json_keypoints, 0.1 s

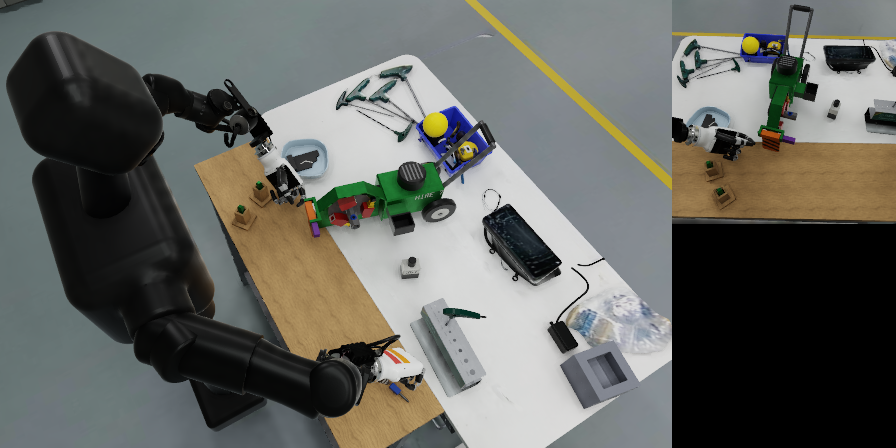R 353 -370 47, -6 4 -100, 100 7 -6, 23, tips -40 129 184, -44 174 203, -47 126 145, -65 132 133, -87 137 128. L 359 127 102, -10 -99 10, 56 -14 -82, 17, tips 36 111 196, 39 165 208, 41 119 149, 61 124 139, 84 127 136. Camera 92 -569 1270, 24 44 -86, 87 -49 0
{"right": {"points": [360.7, -375.0, 166.6, 331.7, -371.6, 48.2, 374.5, -368.5, 45.6], "thumb": [-40.4, 128.7, 184.1], "index": [-43.8, 174.3, 202.6], "middle": [-46.5, 125.7, 144.9], "ring": [-65.0, 131.6, 132.8], "little": [-87.4, 136.8, 128.4]}, "left": {"points": [370.9, 245.9, 90.5, 369.7, 124.5, 87.2, 348.9, 129.6, 117.4], "thumb": [36.2, 111.4, 196.1], "index": [38.8, 164.7, 207.8], "middle": [41.2, 119.0, 149.1], "ring": [61.3, 123.9, 139.2], "little": [84.2, 126.7, 136.2]}}

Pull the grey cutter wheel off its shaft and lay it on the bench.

{"right": {"points": [372.9, -362.5, 169.6, 336.0, -343.0, 54.4, 385.1, -344.3, 49.1], "thumb": [-40.4, 129.2, 183.9], "index": [-43.9, 173.6, 202.6]}, "left": {"points": [370.9, 245.8, 90.5, 371.1, 124.1, 85.2, 347.5, 129.8, 119.5], "thumb": [36.2, 111.6, 196.1], "index": [38.8, 164.5, 207.7]}}
